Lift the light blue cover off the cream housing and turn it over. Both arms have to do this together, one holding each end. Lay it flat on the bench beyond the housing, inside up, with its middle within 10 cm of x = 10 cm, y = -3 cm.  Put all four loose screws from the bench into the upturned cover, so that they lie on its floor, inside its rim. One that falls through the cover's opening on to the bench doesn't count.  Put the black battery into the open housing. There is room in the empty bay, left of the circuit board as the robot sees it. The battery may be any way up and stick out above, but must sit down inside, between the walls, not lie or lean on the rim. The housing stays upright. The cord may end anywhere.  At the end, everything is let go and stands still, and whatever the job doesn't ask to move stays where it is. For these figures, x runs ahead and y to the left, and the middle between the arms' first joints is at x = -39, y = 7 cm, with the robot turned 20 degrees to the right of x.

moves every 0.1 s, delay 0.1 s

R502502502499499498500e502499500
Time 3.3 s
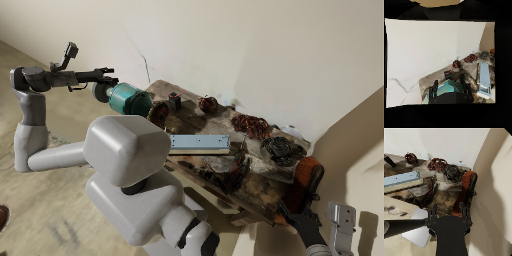C555 R581643271519559578597500476072e516646180 L412610400584527548550500413073e340645313

R508506509497497494500e508497501
R514513519494494489500e516493502
R517517530491490483500e523490504
R517519541491487479500e529487507
R512519553492483476500e533486509
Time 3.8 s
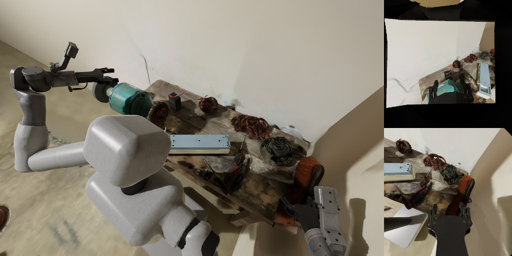C555 R589648280525562575596477487072e522643181 L412610400584527548550500413073e340645313

R503519563494479474500e536484513
R490517571497475474500e537484516
R474517574500473476500e537484519
R458516574503471479500e536485521
R444515567505470483500e533486523
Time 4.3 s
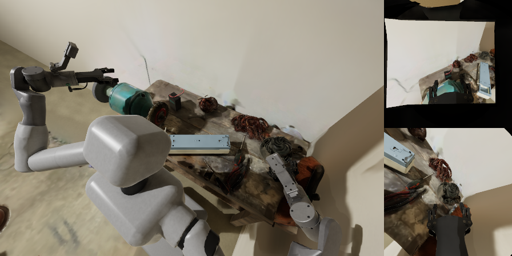C555 R586654315521553582572434523072e540636188 L412610400584527548550500413073e340645313

R435514557506471487500e529488523
R433514544506473491500e525490522
R438512531506477495500e520492519
R451509519505483498500e514494514
R470506509503490499500e508497509
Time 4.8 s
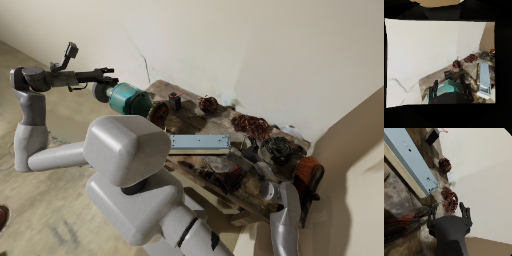C555 R556659339490540591542419540072e553631198 L412610400584527548550500413073e340645313

R488504503500496500500e503499503
R497502500
hold
hold
hold
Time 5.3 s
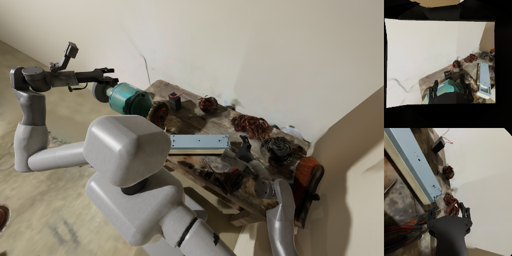C555 R550661341484539591539418542072e555630201 L412610400584527548550500413073e340645313

R501499502501499500500e501500501
R501498505502496499500e504498505
R501496509503493497500e509496510
R502496511504490496500e512495515
R502496513505487496500e515494520
R503497513504485495500e516492524
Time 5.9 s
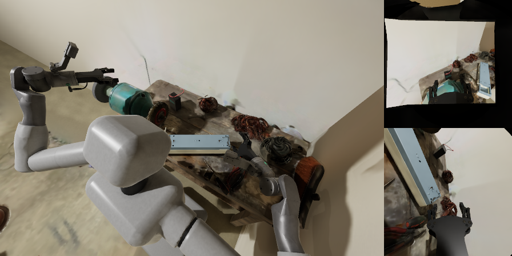C555 R550659344476536590532415542072e557629204 L412610400584527548550500413073e340645313

R502499511504483494500e517490527
R502499509504482494500e516489528
R502499506503482494500e514488529
R502500503502483494500e512488529
R503501500501484494500e510488527
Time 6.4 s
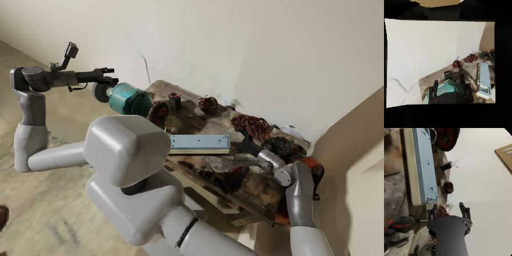C555 R549658348449533579507410542072e566624218 L412610400584527548550500413073e340645313

R503501498501485494500e508489525
R503501498500488495500e506491521
R502500498500491496500e504493516
R501500499500495498500e502495510
Re501498504
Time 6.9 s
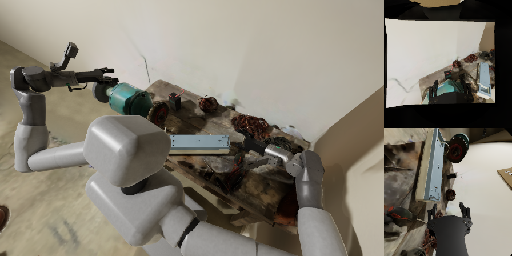C555 R550658346435537567491409541072e569619229 L412610400584527548550500413073e340645313

hold
hold
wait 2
L502501500e500501502
L509503499499503499500e500502506
L519506498497507498500e500504513
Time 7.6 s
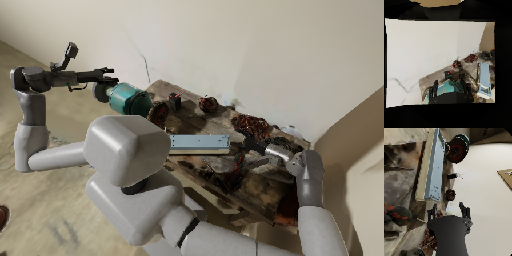C555 R550658346435537566490409541072e569619230 L412611400584527547549500413073e340646314

L528508497496510497500e501505519
L537510494495512496500e502507525
L544511490494515496500e503507530
L551512484493517498500e505505535
L555513479493519499500e507502539
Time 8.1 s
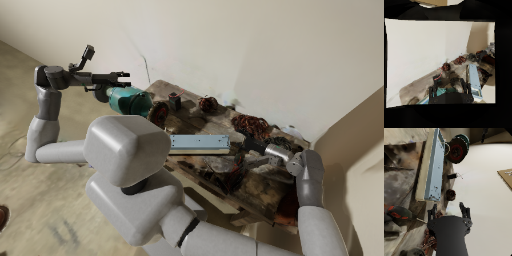C555 R550658346435537566490409541072e569619230 L430615396593525527530489405073e341648325

L558513472493521501500e509499541
L558515467493521503500e511495542
L557517460493521505500e513490542
L552520455494521508500e514485541
L546524452495521511500e516479539
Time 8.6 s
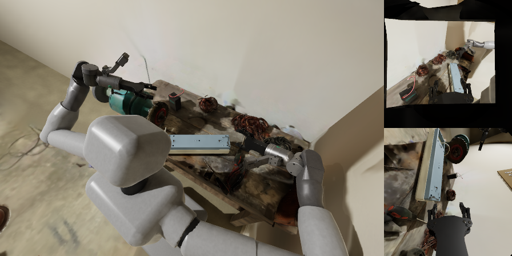C555 R550658346435537566490409541072e569619230 L458623380595530488495477403073e346645345

L538528451495519514500e516473536
L529532452496517516500e516469531
L519535456497515518500e516466525
L510539462498512520500e515463520
L502541468499509521500e514462514
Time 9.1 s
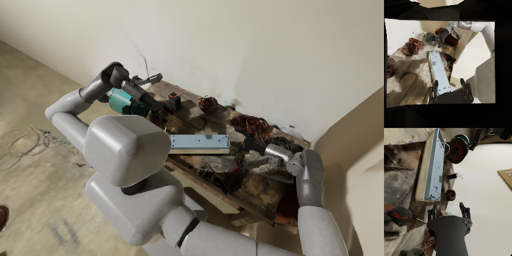C555 R550658346435537566490409541072e569619230 L473638356575551458475464410073e354630361

L495539474499506521500e511459507
L488537482500503521500e509458501
L483535489501501519500e508462496
L481531494501499518500e506466493
L480526498501497516500e505469491
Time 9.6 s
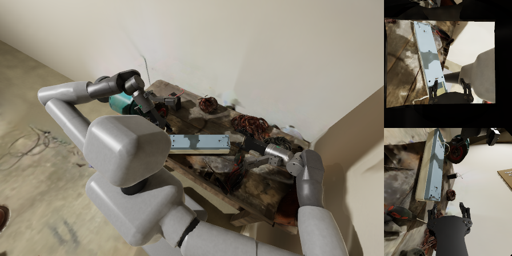C555 R550658346435537566490409541072e569619230 L469657346550573453483455412073e360612364

L480522500502496514500e503473489
L481517502502496512500e502477489
L484513502501496510500e502482490
L488509502500497507500e501487492
L492506501500499504500e500493495
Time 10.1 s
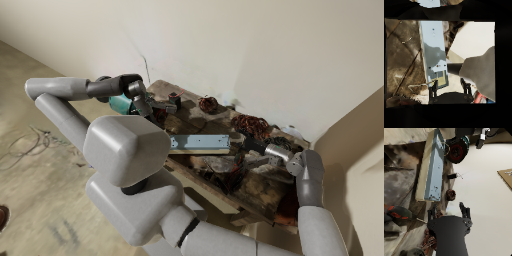C555 R550658346435537566490409541072e569619230 L460666346536583457498454411073e361600359

L496502500e499497497
L499501500
hold
hold
hold
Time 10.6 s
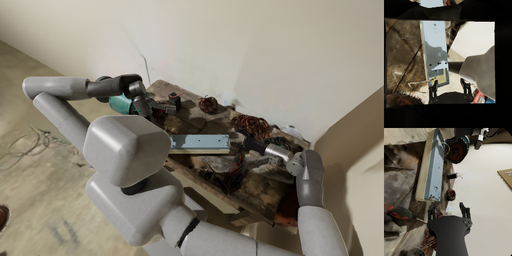C555 R550658346435537566490409541072e570619230 L459667347534584457500454411073e362598358

hold
R500500500499500500493 L500506498500500500478
R499501501498500500493 L501512497500499500478
R499501502499500499495 L500511496500499500486
R499501502499500500492 L500511496500500500476
R498500502498499500492 L502512496500500500478
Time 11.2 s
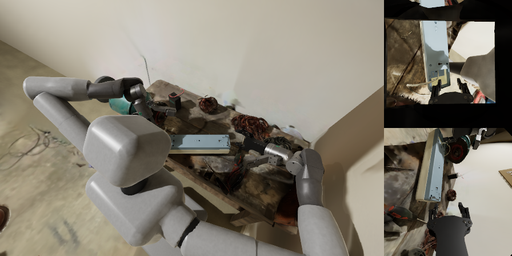C555 R549658347434538565490410542065e570618230 L459671346535584458501455411048e362598359

R498501502498500500495 L501510496499500501486
R499500502499500500492 L501510495
R499501500499500500492 L503512494
R499500501499500500495 L504513492e504505508
R499500501 L504512493e503508509
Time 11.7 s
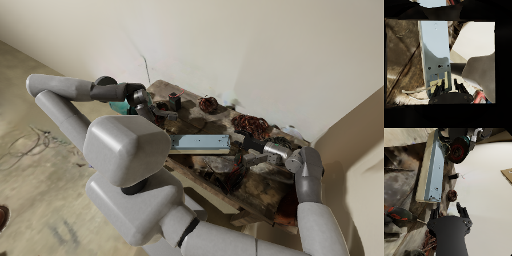C555 R549659348434539564490411544052e570617232 L461676344534584458501455411030e364597360

R498500501499500499500 L504510493
L502505495500500500470
L500502498500500500470
L500500500500501500483
L499501500500500500491
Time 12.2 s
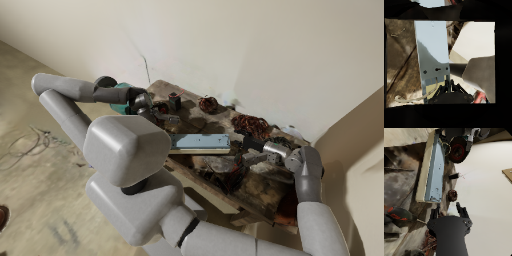C555 R548659348435540564489411545052e570617232 L462679342534584457501454411010e366598362

L499501500500500500491
L499501500500500500491
L499497501
L499493502
Re501505500 L500490503
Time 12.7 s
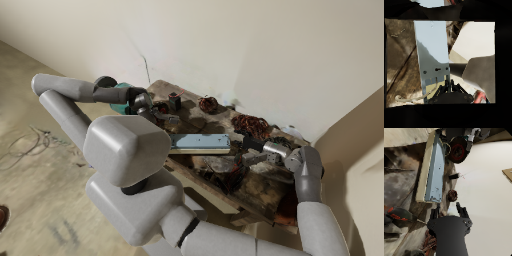C555 R548659348435540564489411545052e570617232 L462679342534584457500454411010e365599362

Re501506500 L501491504e497506501
L501492504e497506502
L501493503
L501493502
L501493502
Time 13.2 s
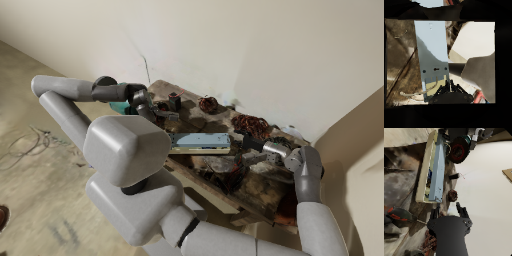C555 R548659348434540564489411545052e570618232 L462675343534584457500454411007e364600362

L501493502
L500494502
L500495501
L500495500
L501495500
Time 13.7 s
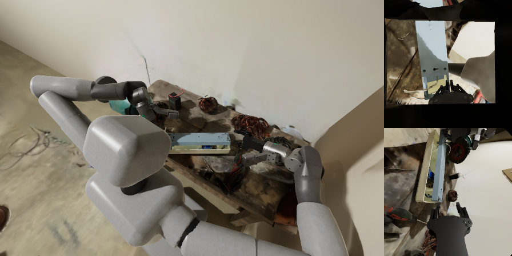C555 R548659348435540564489411545052e570618232 L462672344534584458501455411005e364600362

L501496500
L500496500
L500496500
L500497500
L500497500500500498497
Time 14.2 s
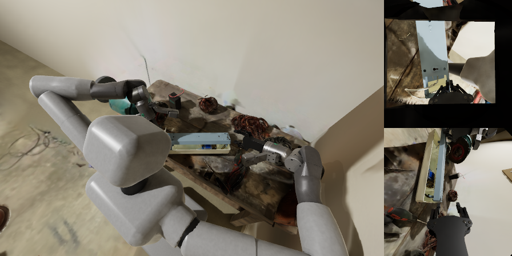C555 R548659348435540564489411545052e570618232 L462671345534584457501455411004e363600361

L499497499500500496497
L499498499500500495497
L499498499500500495497e488514495
L499497499500500495497e488512493
L499497499500500494497
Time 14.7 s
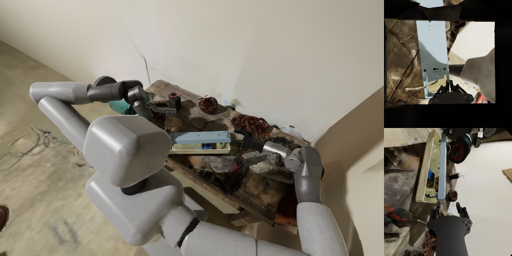C555 R548659348435540564489411545052e570618232 L461670345540582458498455411004e359606360

L499497499500500494498
L500497499500500495498e492506492
L500498499e497490492
hold
hold
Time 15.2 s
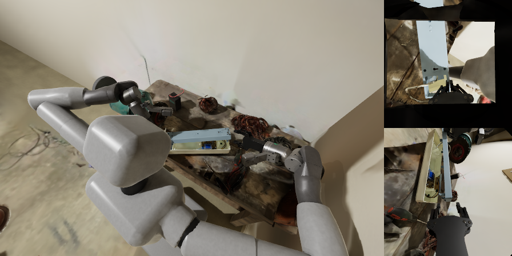C555 R548659348435540564489411545052e570618232 L461670345545579458495455411004e355612358

hold
hold
R496502504
R492504508
R488506509 Le504479494
R489505508 Le505476492
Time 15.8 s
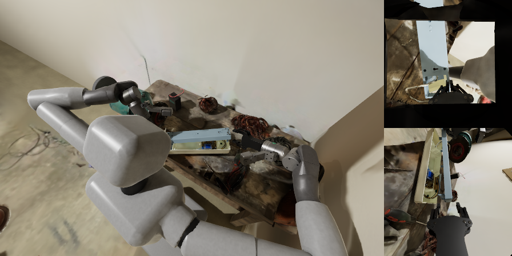C555 R547660350435540564490411545052e570618233 L461669344546578458494455411004e355611357

R490505507 L498501502
R490504507
R491504507
R492503506
R493503505 Le503488497
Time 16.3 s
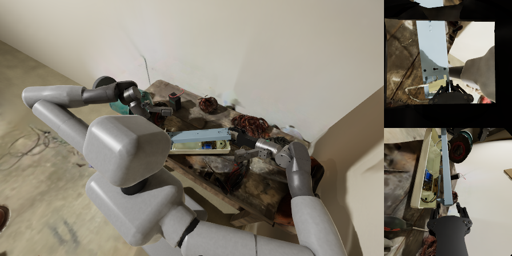C555 R543662354435540564490411545052e571618236 L461669344545579458494455411004e355606356

R493503505 Le503490497
R495502503
R497501501500499499460
R498500501500499499460
R498500501500499500462
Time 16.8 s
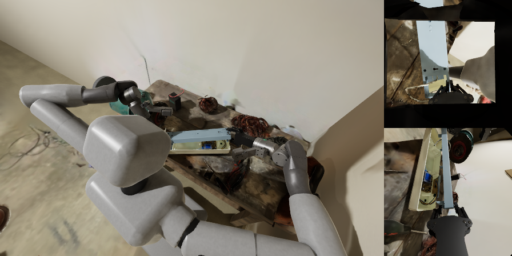C555 R541663355435541564489411545030e571618237 L461669344545579458495455411004e356604355

R499500500500499500480
R499500500500499500481
R499500500500500500481
R499488500 L500488500
R499476500 L500476500
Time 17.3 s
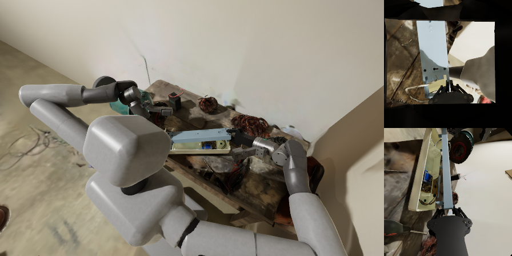C555 R541662355434541564489412546021e571618237 L460669344545578457495455411003e356603354

R500480500 L501482501
R500492500 L501494501
hold
hold
hold
R501485493499499500490 L502488500499501495498
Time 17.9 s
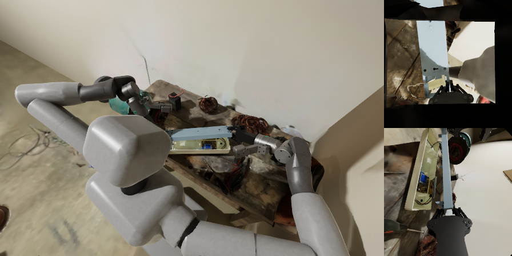C555 R541657355435541564489412545021e571616236 L461664344545579458495455411004e355602353

R503471485497499501490 L504477501497502490497
R504467484 L505473502498502489497
R502469485501499500490 L503473502500501490497e493500488
R500471486502498501490 L501475502502501492497e494492483
R499472487503498501490 L499476502504501493497
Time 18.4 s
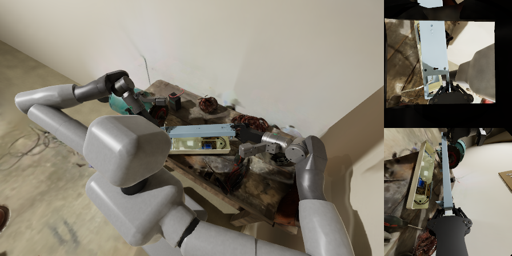C555 R541643348433541562490412547020e569614231 L461653344554570454485454412004e351607350

R498474488506498500490e498507487 L498477502505502494497
R497474489507499500490e498510487 L498477502507502495497
R496477491508498501490 L496478502508501496497e495496486
R494477492509498501490 L495479502510501496497e494496484
R494478493511498500490 L494480502511501497497
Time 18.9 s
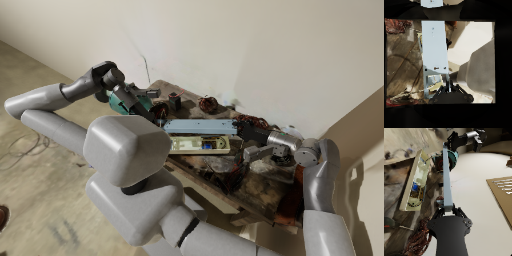C555 R539630343430533563489407536021e568616225 L460642345559570460479466408004e349606344

R493477493512497499490 L494481503512501497497
R492477494513497499490 L493480504514501497497
R492477495514497499490 L492480504515501497497
R491478496514497498490 L492481505515501497498
R492478498515497498490 L492481506516501497498
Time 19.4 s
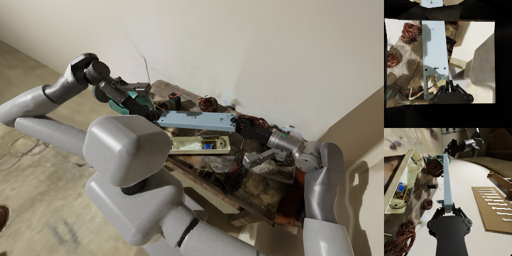C555 R535619340427521565486402516021e567618222 L457633347562575475476487404004e346607338

R491478498516497497490 L492481507517501496498e494512493
R491478499516497497490 L492481508517500495498e494515495
R491477499516497496490 L493480509517501494498
R491477500516496495490 L492480511517501495497
R491477502516496495490 L492480512518501494497
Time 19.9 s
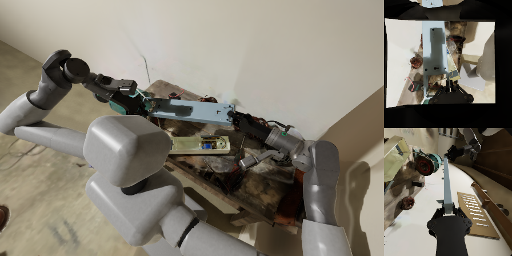C555 R529606339423506564479404483021e567620221 L452623353568573499475522405004e343613333

R492477503517497495490 L493480513518501494497
R493477503517498494490 L495479514518502494497e497518503
R493477503517498494490 L495479515518502494497e498519507
R495477503517498493490 L497478516518503493497
R496478504517498493490 L498477517518503493498
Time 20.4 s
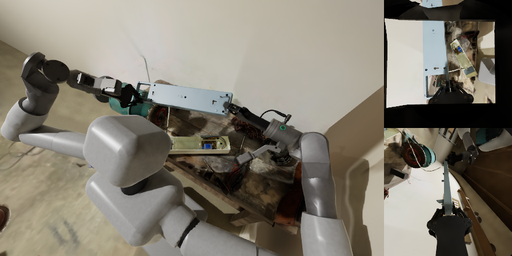C555 R524595339419496559470417453021e568620226 L449612361576562520477554419004e341620332

R497479505517499493490 L500477518518503494497
R498480504517500493490e501492507 L501476518518503495497e501512511
R499481503517500493490e500491506 L502476518518503495497e502512513
R500481503517501493490 L503476518518504494497
R501486504513501494490 L503482514514503496497
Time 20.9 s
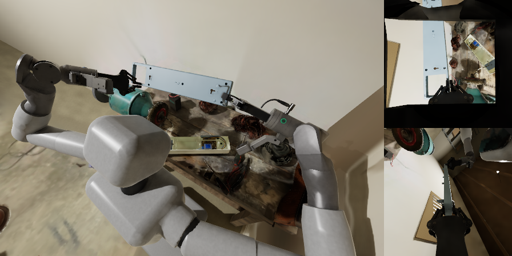C555 R521584341417489555461441429021e569617230 L449599371583544534480580444004e341626335

R502491503509501495490 L503487510509502497497
R503492503508501496490 L503489509508502497497
R502492502508501496490 L503489509509502498497
R502494502506501498490 L502493507506501499497
R503494502506501498490 L503493507506501498497
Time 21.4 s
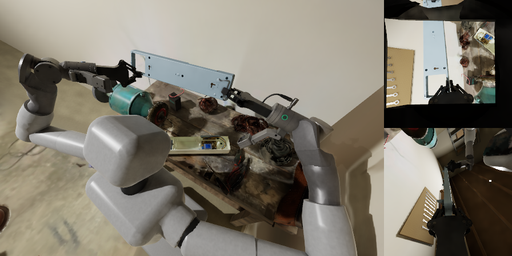C555 R521580341416487553456456421021e570617232 L451592376586533538483590460004e341629336

R503494502508501497490 L503491508508501498497e502506507
R502493502508501496490 L503490509509501498497e502506508
R503493502508502496490 L504490509509502497497
R503495502505501497490 L503494506505501498497
R503496502506501497490 L502494505505501498497
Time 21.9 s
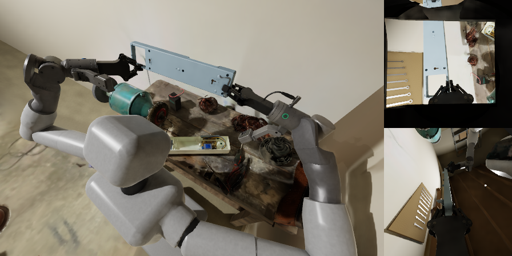C555 R521578342416486553453469417021e570616233 L452587380588524540486595473004e342631338

R503494502508502496490 L504491508508501497497
R503494502509502495490e499494501 L504490509509501497497e502505505
R503495502508501495490 L504492508509501498497e502505507
R503495502508502495490 L504491508509501497498
R504494502509502495490 L505491508510501497497
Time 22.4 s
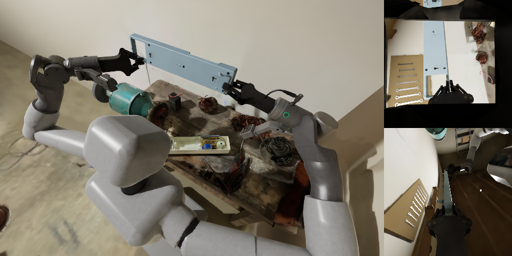C555 R521575342416485552450485415021e570615234 L454582383590514541490599488004e342632340

R504495502510502494490 L505490508511502497498
R503495502507502496490 L503494506507501497498
R503496502507502495490 L504494506507501497497
R504495503510502493490 L505491508511501496497e501505502
R504495503511502493490 L505491508512502496498
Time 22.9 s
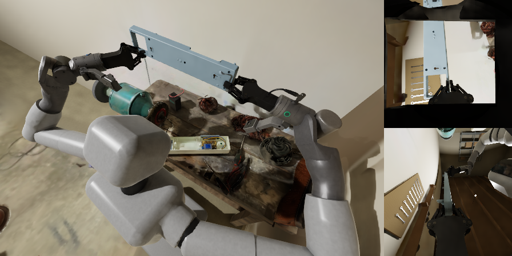C555 R522574343416486552447503415021e570614235 L456577387592500540497600506003e342633339

R505495502512503493490 L506490507512502495498
R505495502512503492490 L506490507513502495497
R505497502510502493490 L505493506510501496497
R505496502511503493490 L505493505511501495497
R505496502513504491490 L506491505514502493497
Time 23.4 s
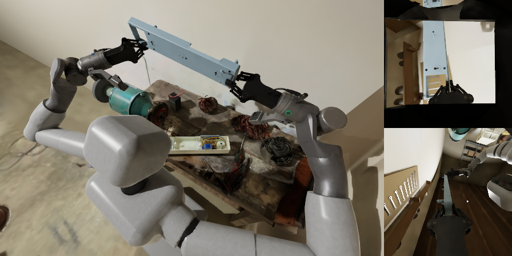C555 R523572344416487552446528420021e570614236 L459571390592483535507595529004e342634339

R505497502509503494490 L504496504509502496497
R505497501510502493490 L504496503510502496497
R506496501514503490490 L505490503515501493497
R506495502515504490490 L505492503515502492497
R506496502515504489490 L504492503516502492497
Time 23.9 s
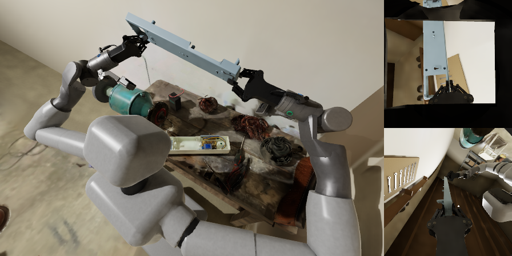C555 R525571344416489553450553432021e570613237 L461565390590464525519583552004e343634341

R506496502515504489490 L504493502516502492498
R506495501516504490490 L504493500515502492497
R506495501516504490490 L503493499516501492497
R506496501516504490490 L503494498516501492497
R506496501516504490490 L503495498516501492497
